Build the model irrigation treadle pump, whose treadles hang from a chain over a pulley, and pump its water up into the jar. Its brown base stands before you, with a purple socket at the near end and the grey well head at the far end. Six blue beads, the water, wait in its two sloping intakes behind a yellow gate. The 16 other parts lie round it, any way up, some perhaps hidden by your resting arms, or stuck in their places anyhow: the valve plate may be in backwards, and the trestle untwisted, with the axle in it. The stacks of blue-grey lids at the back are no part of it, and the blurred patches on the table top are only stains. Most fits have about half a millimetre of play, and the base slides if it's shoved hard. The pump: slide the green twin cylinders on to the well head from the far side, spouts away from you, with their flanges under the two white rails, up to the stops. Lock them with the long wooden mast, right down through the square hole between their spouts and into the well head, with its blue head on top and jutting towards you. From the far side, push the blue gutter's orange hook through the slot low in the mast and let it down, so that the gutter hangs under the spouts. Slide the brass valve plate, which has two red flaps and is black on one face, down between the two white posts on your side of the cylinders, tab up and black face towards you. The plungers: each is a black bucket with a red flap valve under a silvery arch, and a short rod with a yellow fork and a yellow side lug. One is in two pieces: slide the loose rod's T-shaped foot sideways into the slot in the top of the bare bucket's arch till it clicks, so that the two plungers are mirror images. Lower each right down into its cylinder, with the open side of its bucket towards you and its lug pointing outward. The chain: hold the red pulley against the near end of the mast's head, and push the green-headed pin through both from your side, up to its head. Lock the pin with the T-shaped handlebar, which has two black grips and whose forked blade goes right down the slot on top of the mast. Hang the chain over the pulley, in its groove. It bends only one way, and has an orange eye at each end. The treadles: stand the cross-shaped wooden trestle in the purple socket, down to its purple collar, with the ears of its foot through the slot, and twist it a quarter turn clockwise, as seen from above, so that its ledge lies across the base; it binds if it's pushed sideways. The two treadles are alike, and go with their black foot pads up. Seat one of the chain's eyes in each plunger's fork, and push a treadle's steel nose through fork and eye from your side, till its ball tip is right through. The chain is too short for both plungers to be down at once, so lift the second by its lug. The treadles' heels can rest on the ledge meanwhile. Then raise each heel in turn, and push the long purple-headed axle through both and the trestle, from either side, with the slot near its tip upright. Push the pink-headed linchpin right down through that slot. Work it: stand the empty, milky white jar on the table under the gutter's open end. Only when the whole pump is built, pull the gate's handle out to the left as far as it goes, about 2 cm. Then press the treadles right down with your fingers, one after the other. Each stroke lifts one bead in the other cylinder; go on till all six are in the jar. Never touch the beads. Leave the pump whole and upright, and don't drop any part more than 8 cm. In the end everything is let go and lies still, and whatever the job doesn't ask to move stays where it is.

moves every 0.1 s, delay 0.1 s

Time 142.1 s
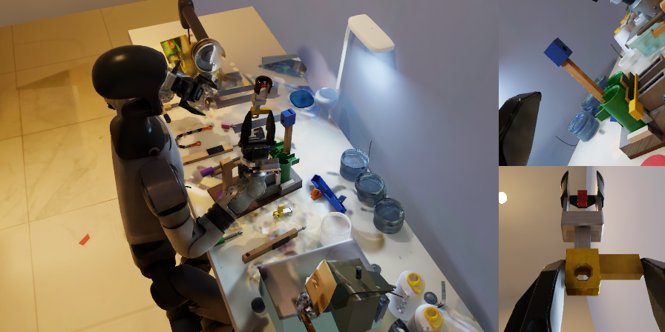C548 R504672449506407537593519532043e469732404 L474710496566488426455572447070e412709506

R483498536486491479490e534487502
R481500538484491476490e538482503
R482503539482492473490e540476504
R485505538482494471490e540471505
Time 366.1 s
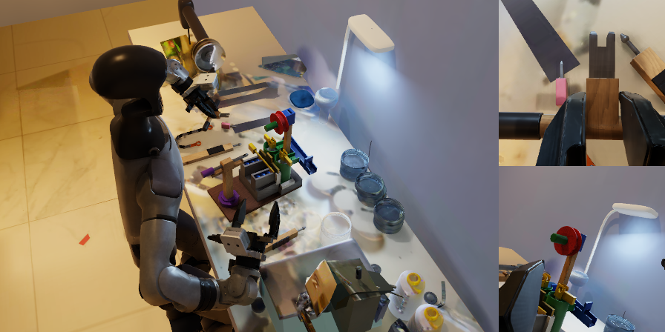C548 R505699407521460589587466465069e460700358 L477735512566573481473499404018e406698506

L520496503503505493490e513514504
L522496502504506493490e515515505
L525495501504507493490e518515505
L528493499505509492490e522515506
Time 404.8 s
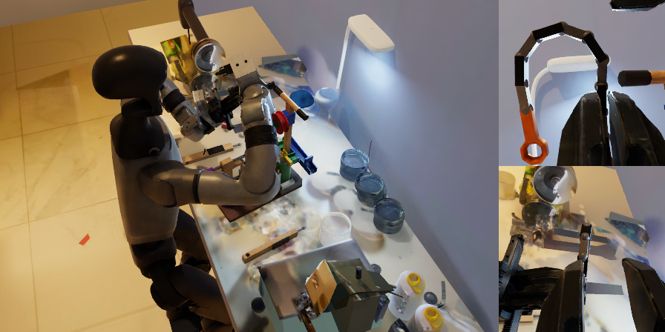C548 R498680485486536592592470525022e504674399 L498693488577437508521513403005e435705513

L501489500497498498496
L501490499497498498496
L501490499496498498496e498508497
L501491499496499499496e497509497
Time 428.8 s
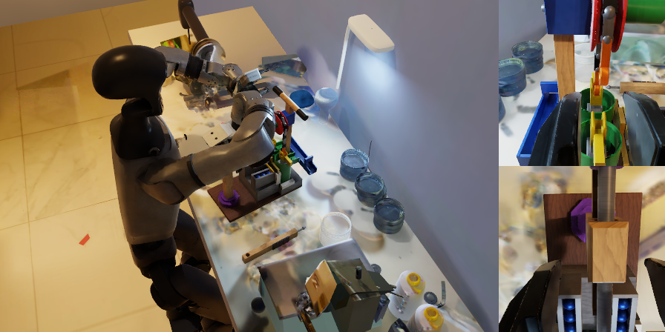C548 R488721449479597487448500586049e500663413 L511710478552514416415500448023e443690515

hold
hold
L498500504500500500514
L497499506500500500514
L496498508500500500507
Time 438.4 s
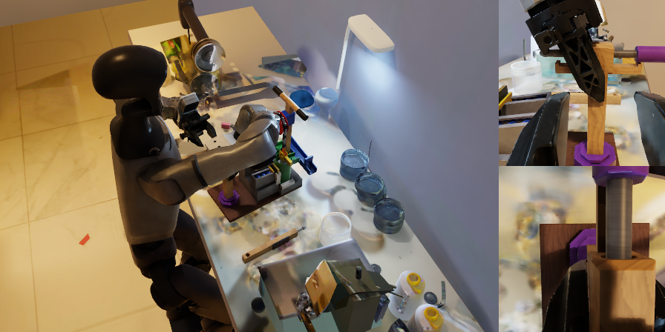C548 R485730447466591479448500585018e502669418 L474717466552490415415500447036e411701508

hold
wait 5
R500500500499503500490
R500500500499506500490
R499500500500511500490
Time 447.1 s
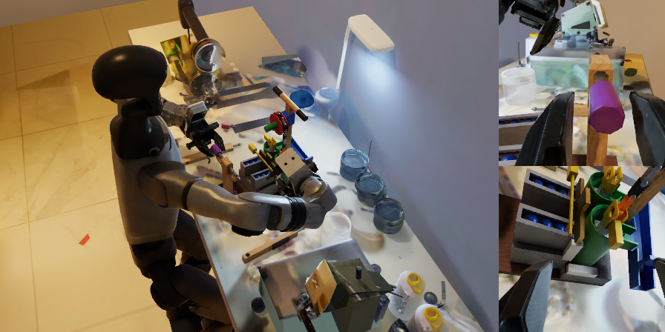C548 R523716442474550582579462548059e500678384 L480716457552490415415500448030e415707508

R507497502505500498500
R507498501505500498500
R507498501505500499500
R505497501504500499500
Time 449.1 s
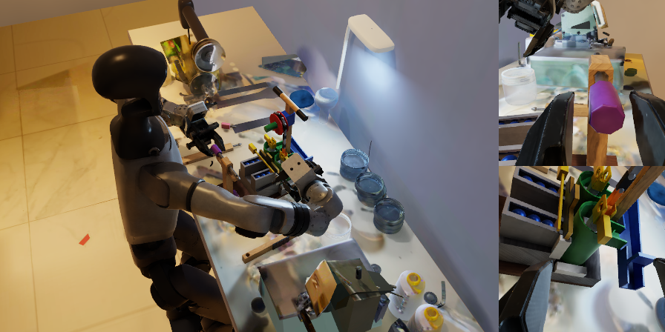C548 R526717443473545585578458546059e501683386 L480716457552490415415500448030e415707508

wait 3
L500500500499500500494
L500500500499500500494
L500500500500500500487
L500501500500500500487
L500500500500500500489
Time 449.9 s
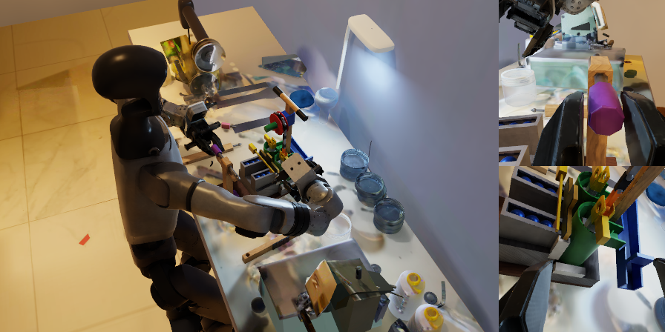C548 R526717443473544586578458546059e501683386 L480716456552489415415500448018e415708508

L500500500500500500491
L500500501500500500494
L500500501500500500494
L500500501501500500504
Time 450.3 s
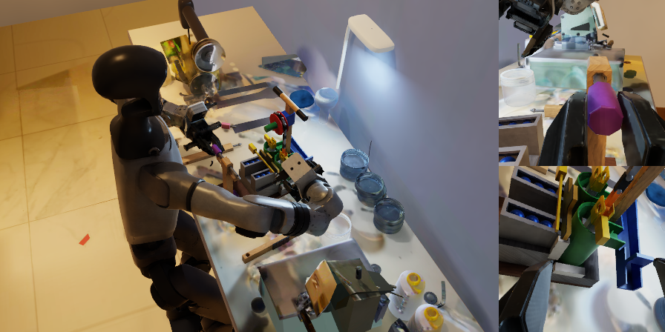C548 R526717443473544586578457546059e501683386 L480716456552489415415499448016e415708508

hold
hold
hold
L498501504
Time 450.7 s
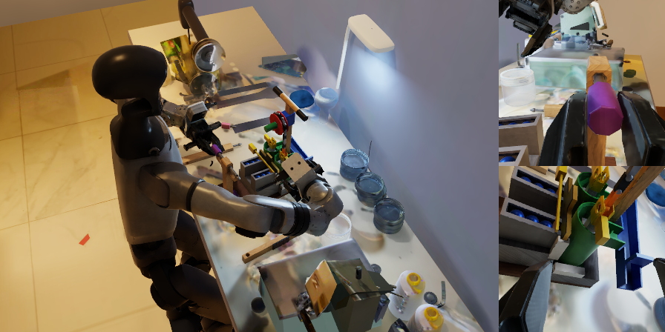C548 R526717443473544586578457546059e501683386 L480716456552490415415500448016e415707508

L495501508
L494501512
L494501513
L494500513
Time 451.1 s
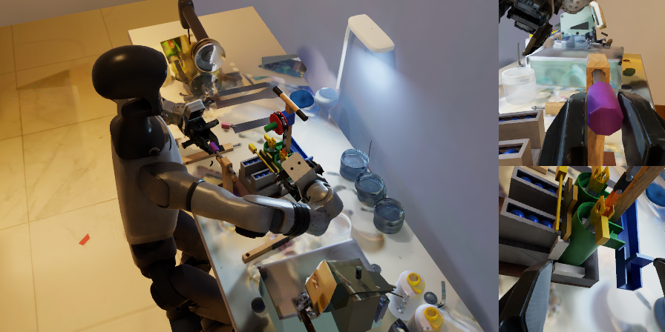C548 R526717443473544586578457546059e501683386 L478716459552490415415500448016e414705508

L494501514
L497501510
L497501509
L497501508
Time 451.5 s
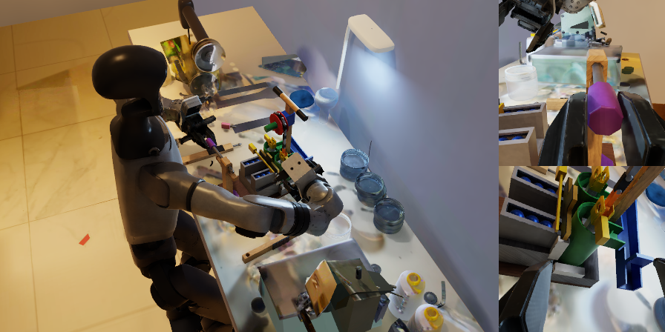C548 R526717443473544586578457546059e501683386 L476716462551490415414500448016e412703509

L497500509
L498500507
L498501506
L498501507
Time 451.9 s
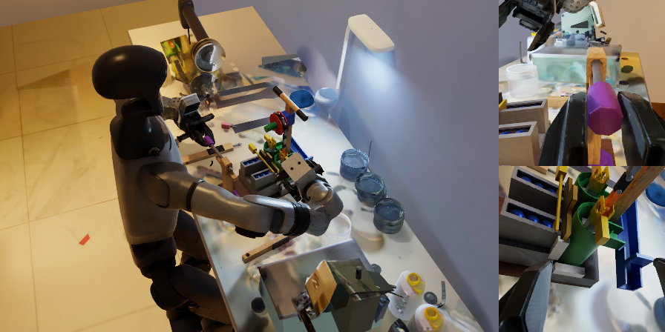C548 R526717443473544586578457546059e501683386 L475716464551490415414500448016e412701509

L498501507
L498501508
L498500506
L499500505
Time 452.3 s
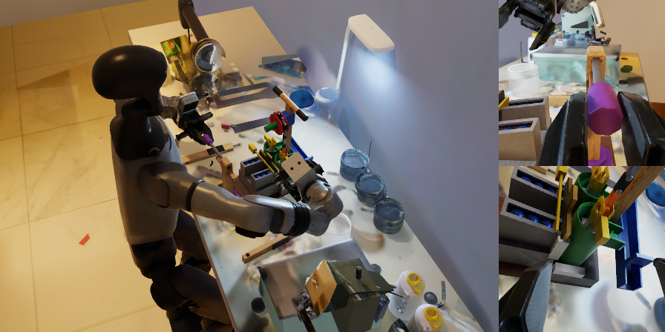C548 R526717443473544586578457546059e501683386 L474716466551490415414500448016e411700509

L500500503
L501501502
L501501502
L501501502
L501501502
L500501502
L500501502
L500501502
L501501502
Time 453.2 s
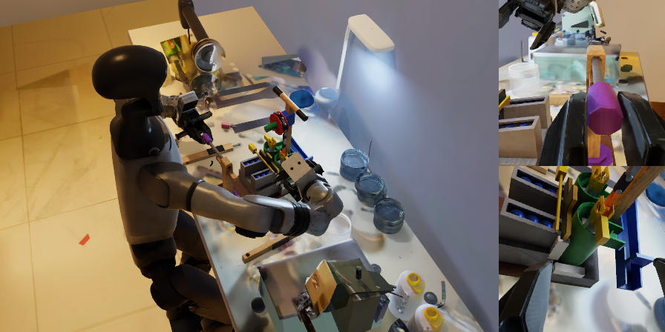C548 R526717443473544586578457546059e501683386 L474716466551490415414500448016e411700509

L501501502
hold
hold
hold
hold
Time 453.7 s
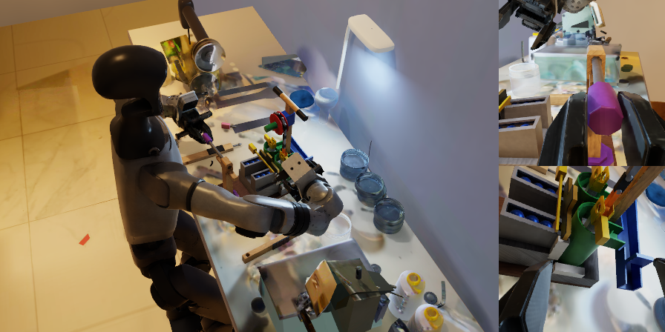C548 R526717443473544586578457546059e501683386 L474716466552490415414501448016e411700509

hold
hold
L500500500500500500516
L500500500500500500516
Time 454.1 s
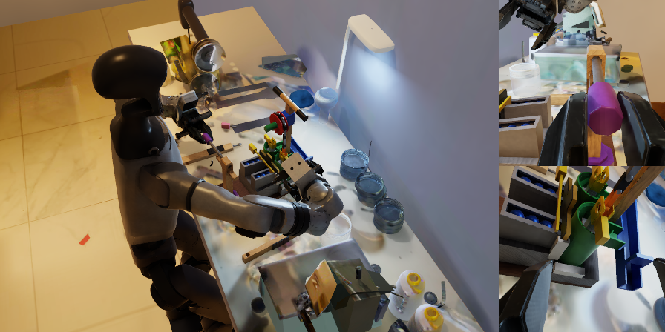C548 R526717443473544586578457546059e501683386 L474716467552490415415500448019e411700509

L500499500500500500510
hold
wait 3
L495500508
L490502516
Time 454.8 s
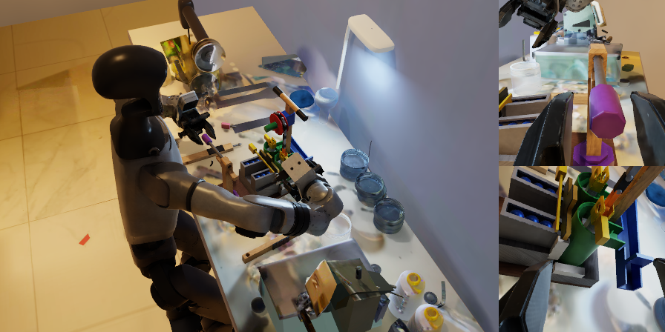C548 R526717443473544586578457546059e501683386 L473716467552490415415500448032e411700509

L488503522501501499500
L488502523502501498500
L493504517507504496500
L497505511512506495500
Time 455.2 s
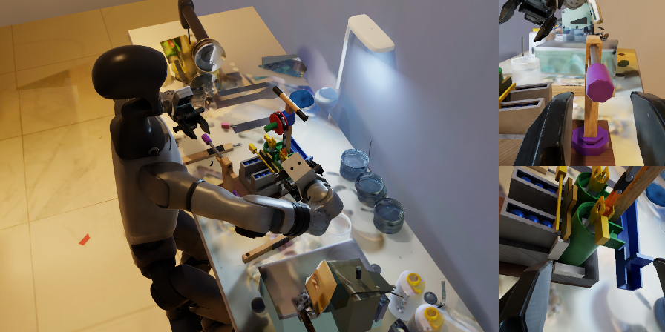C548 R526717443473544586578457546059e501683386 L469718473550491414414500449032e410698509

L499507507516509494500
L498510506518510494500
L499511506519511494500
L499512506520511494500
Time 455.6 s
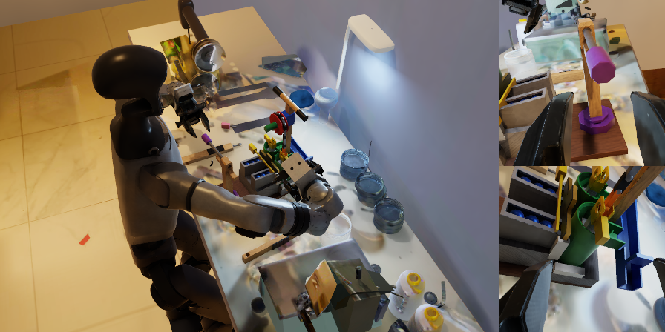C548 R526717443473544586578457546059e501683386 L469719476541503409410515460032e413697510

L498512506520511494500
L498512506519510494500
L499511507519510494500
L499511507520511494500
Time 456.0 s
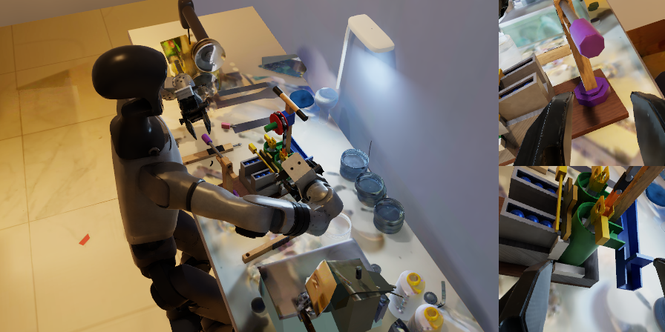C548 R526716443473544586578457546059e501683386 L468723477530521407407529477032e416697511

L499511507520511494500
L499511507520511494500
L500511508520511493506
L500510508520511493506
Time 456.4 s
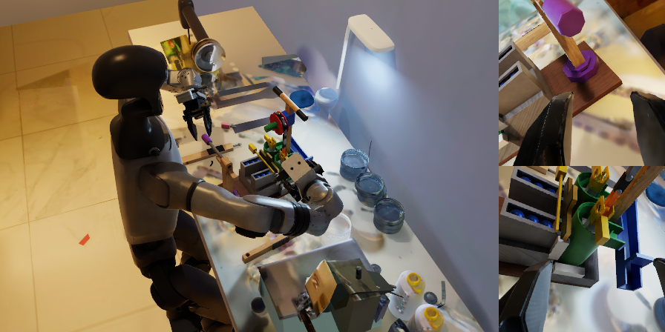C548 R526716443473544586578457546059e501683386 L468726479519540410408539497033e419696512

L500510509520510493500e508490503
L500510508520510494500e508488503
L499510507519511494500
L499511506518511494500
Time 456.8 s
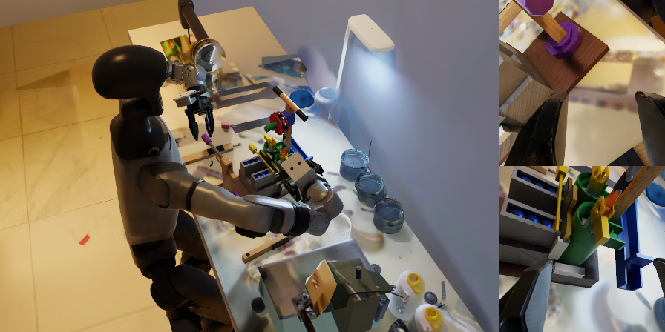C548 R526716443473544586578457546059e501683386 L468730481512559420412544519037e421693513

L500510507519511494500
L501509508520511493500
L502508509520511493505
L502508509519511493505
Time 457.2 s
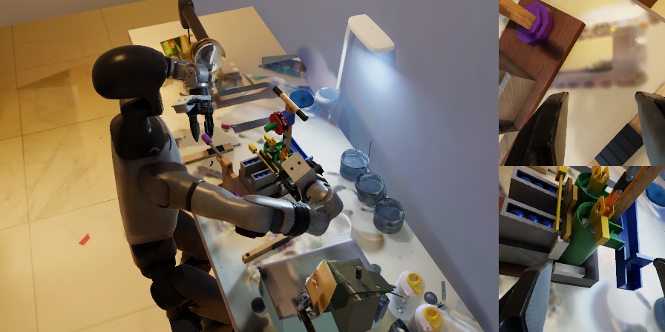C548 R526716443473544586578457546059e501683386 L467733483507574433419543540038e422692514

L502508509519511493500
L502509509520510493500
L502508509520510492500
L503507509520510492500
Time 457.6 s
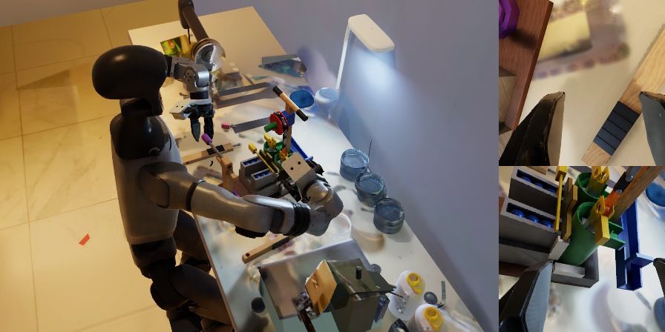C548 R526716443473544586578457546059e501683386 L467737485505587451429537559042e423692514

L503507509520511492500
L504508509520511492500
L504508510519510492500
L504507510519510493500
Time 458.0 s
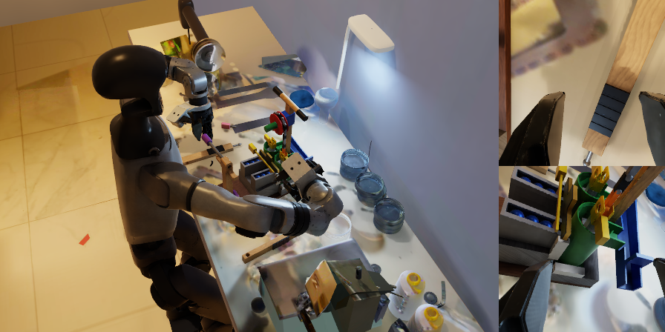C548 R526716443473544586578457546059e501683386 L467740487507595471440527576042e423691514

L504507510519510493500
L504506508517509494500
L502506506513507495500
L502504506512506495500e501498500
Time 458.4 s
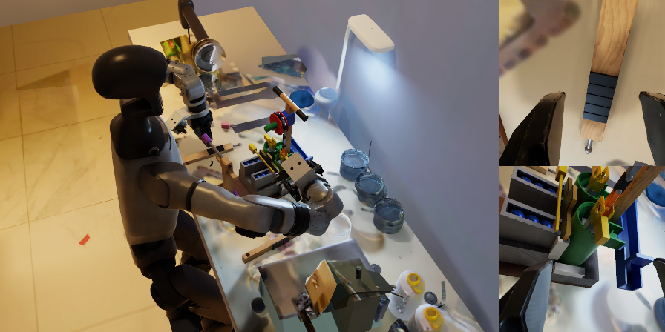C548 R526716443473544586578457546059e501683386 L468742490511599489452515586042e424692514

L502505506512506495500e502498500
L503504506510505496500
L503503505509504496500
L502503505509504497500
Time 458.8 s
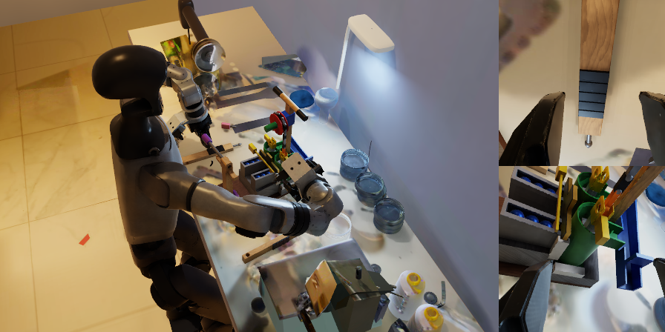C548 R526716443473544586578457546059e501683386 L468744491515599500459506591042e424692514

L502502504507503497500
L502501503504502498500
L502500502
L502500502
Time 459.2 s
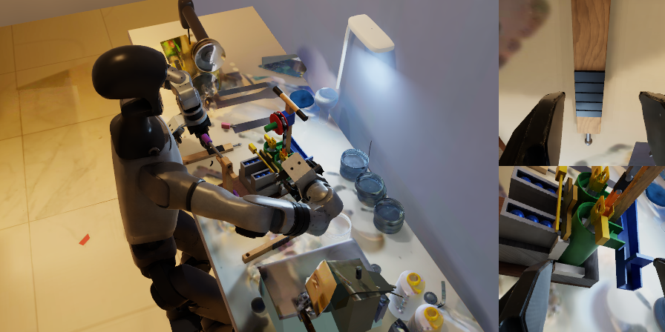C548 R526716443473544586578457546059e501683386 L468745491517598506462501592042e424693514

L502500502
L502500502
L502500502
L502500502
L505506500
L508512499
L508515499
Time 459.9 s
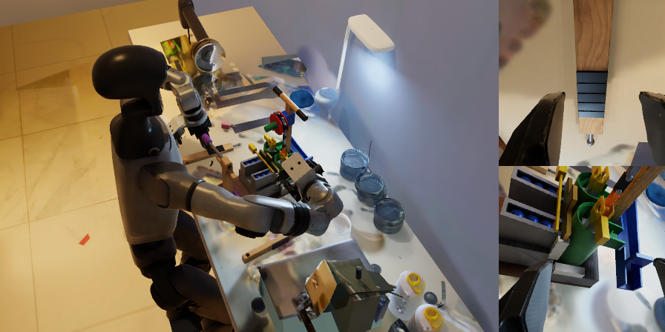C548 R526716443473544586578457546059e501683386 L469746491518598505463502593042e425695514

L505515502502498501500
L504511502
L504509503e505499501
L503507504e504496501
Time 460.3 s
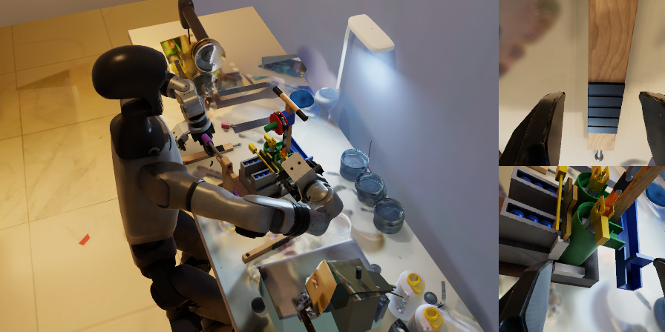C548 R526716443473544586578457546059e501683386 L470750490517598506462501593042e427701514

L502508504
L502506502
L503505502
L503505502
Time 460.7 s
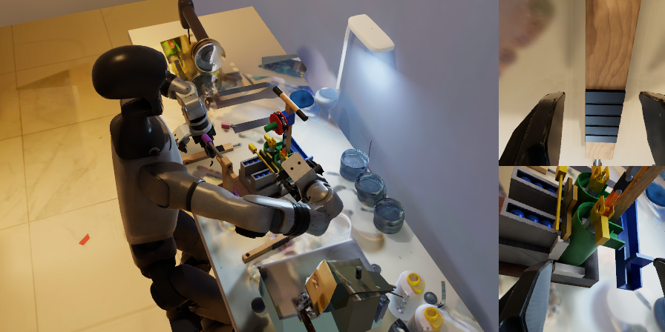C548 R526716443473544586578457546059e501683386 L471752490517598506462501592042e428700514

L503506503
L503505503
L502503503501500499460
L502501502501500499460
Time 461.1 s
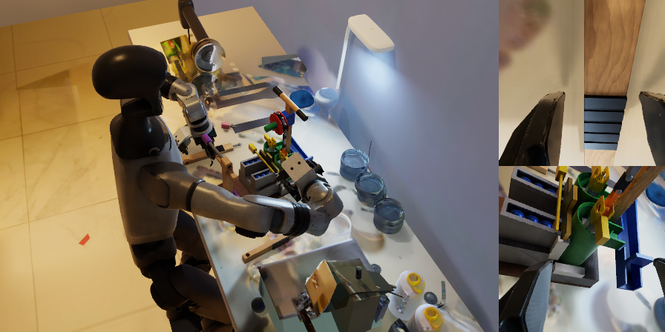C548 R526716443473544586578457546059e501683386 L471754490517598506461501592034e428701514

L502500502501500499474
L502500502501500499479
L502500502501500499479
L502500502501500499479
L502500502
L502500502
L502500502
L502500502
L502500502
L502500502
L502500502
L502500502
L501491504
L500482507
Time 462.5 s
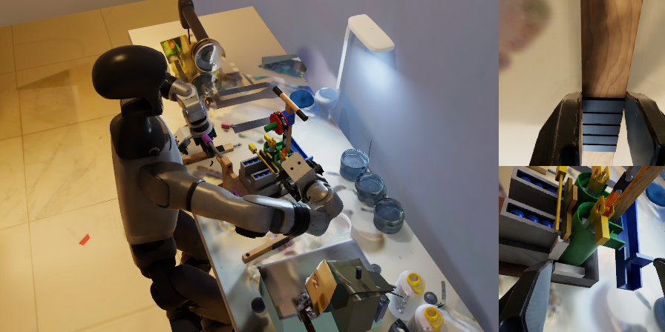C548 R526716443473544586578457546059e501683386 L471754491517598507461501592022e428701514

L505477510499499500490
L512477511497499500490
L522473520494497501490
L527469528493495502490
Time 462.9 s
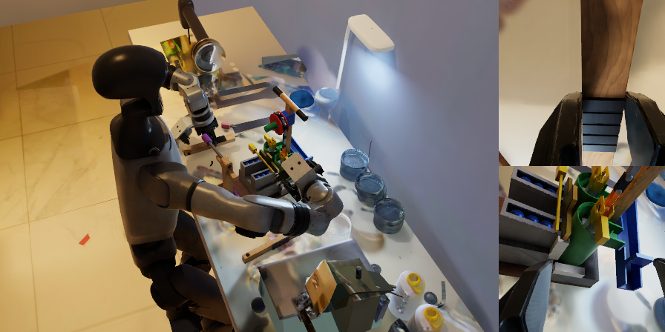C548 R526716443473544586578457546059e501683386 L474746495517598506461501592022e429695515

L524461531490494503490
L518456530488494504490
L512449519486493504490
L509444508485492504490e517463497
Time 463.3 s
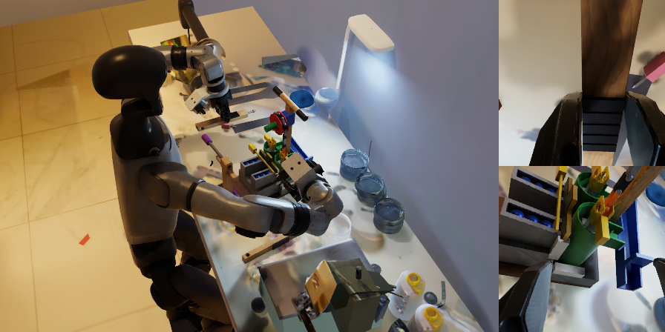C548 R526716443473544586578457546059e501683386 L483731505515599497456509589022e436689515

L506451483485493505490
L502463467486492507490
L499485457488493510490
L502491458491494507490
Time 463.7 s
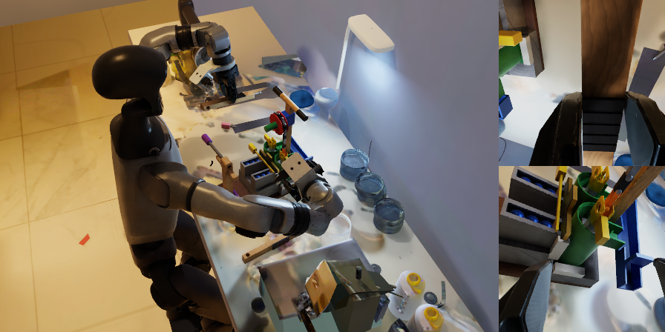C548 R526716443473544586578457546059e501683386 L486713499514598484450521584022e440678514

L506493459493496504490
L507492473496497500490
L508493472497498499490e508488496
L510494467497498499490e511486494
